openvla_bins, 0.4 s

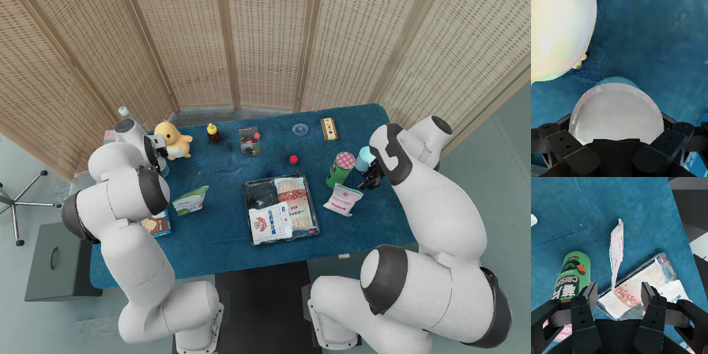R 354 12 1007, -33 45 83, -40 73 -56, 50. L -474 -40 1250, 1 41 91, 42 83 -38, 68. Camera 1170, -1 -40 -91

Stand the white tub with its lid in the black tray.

128 128 128 128 128 128 150 128 128 126 128 128 128 85
